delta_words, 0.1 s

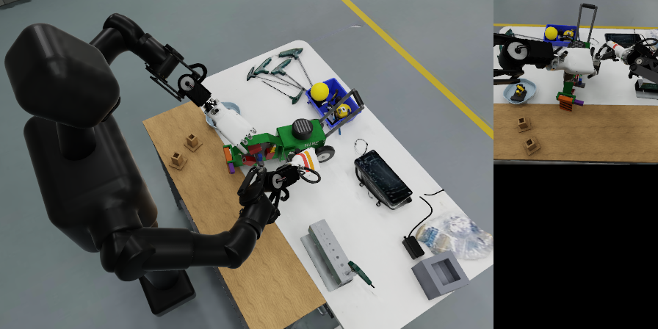R 168 1096 685, -21 49 85, 97 0 24, 18, tips -40 130 184, -44 172 202, -47 126 145, -65 132 133, -87 137 128. L -21 1035 661, 13 98 -14, 66 -19 -73, 37, tips 36 103 196, 38 174 208, 41 119 149, 61 124 139, 84 127 136. Camera 1270, 0 86 50, 100 0 0

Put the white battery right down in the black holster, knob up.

R left 1 down 10 tipaway 0 close 18t500500500i500500500 L tipaway 0 open 4t500500500i500500500m500500500r500500500
